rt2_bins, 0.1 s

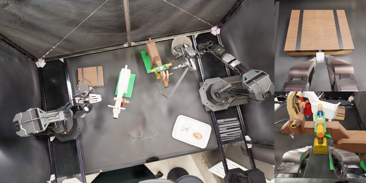R 192 -206 208, -13 86 -49, 99 15 -1, 33. L 173 293 47, 64 -11 -76, -13 -99 3, 16. Camera -89 61 1346, 15 -4 -99, -19 -98 1

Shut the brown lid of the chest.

0 128 128 128 128 128 128 134 128 128 126 128 128 128 251
